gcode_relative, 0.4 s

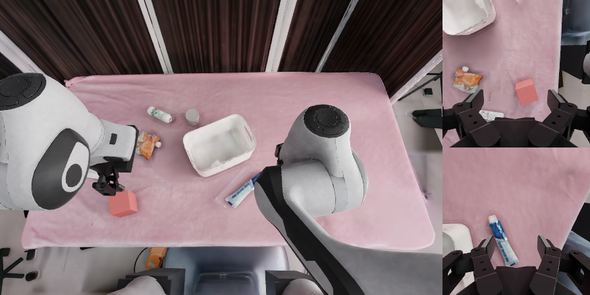R 350 -183 207, 2 -2 -100, -94 -34 -1, 58. L 333 244 307, 0 1 -100, -100 2 0, 85. Camera 154 -23 866, 40 4 -92, 1 -100 -3

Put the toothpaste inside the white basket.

T1 G91 G1 X9.2 Y29.0 Z-47.2 A0.2 B0.1 C8.7 S58.0
